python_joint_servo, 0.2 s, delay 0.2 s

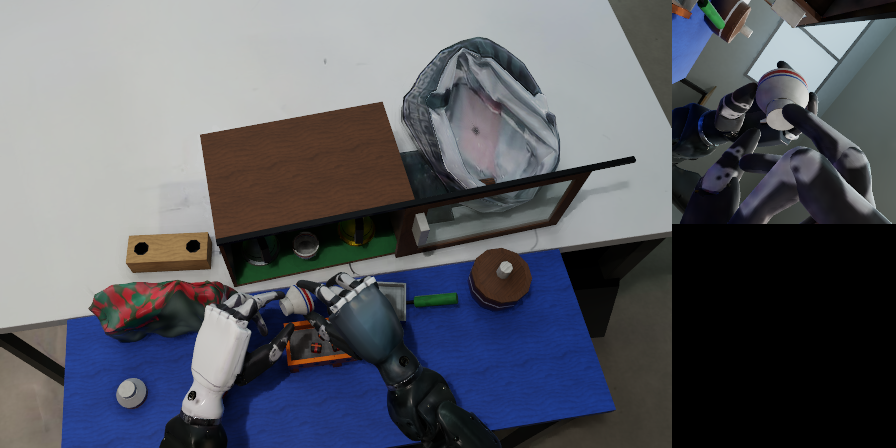R joints -21 -6 33 0 -57 2 -20, 449 47 154, 21 97 -12, 40 3 92, 43, tips -75 83 153, -81 143 162, -83 101 130, -110 121 131, -97 103 84. L joints -13 20 -23 -10 31 -5 17, 426 74 168, 16 -98 7, 60 16 79, 40, tips 66 92 155, 70 152 161, 74 111 130, 101 133 132, 88 112 84. Camera 140 38 957, 46 -5 -89, -11 -99 0
right.servo_j([-0.370, -0.109, 0.574, 0.004, -1.003, 0.033, -0.355])
right.gripper.move(0.043)
right.move_thumb(-0.075, 0.083, 0.153)
right.move_index(-0.081, 0.143, 0.162)
right.move_middle(-0.083, 0.101, 0.130)
right.move_ring(-0.110, 0.121, 0.131)
right.move_little(-0.097, 0.103, 0.084)
left.servo_j([-0.224, 0.349, -0.404, -0.181, 0.544, -0.094, 0.304])
left.gripper.move(0.040)
left.move_thumb(0.066, 0.092, 0.155)
left.move_index(0.070, 0.152, 0.161)
left.move_middle(0.074, 0.111, 0.130)
left.move_ring(0.101, 0.133, 0.132)
left.move_little(0.088, 0.112, 0.084)

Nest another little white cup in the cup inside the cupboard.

right.gripper.move(0.026)
right.move_thumb(-0.075, 0.082, 0.153)
left.servo_j([-0.200, 0.367, -0.393, -0.226, 0.539, -0.067, 0.288])
left.gripper.move(0.046)
left.move_thumb(0.066, 0.093, 0.155)
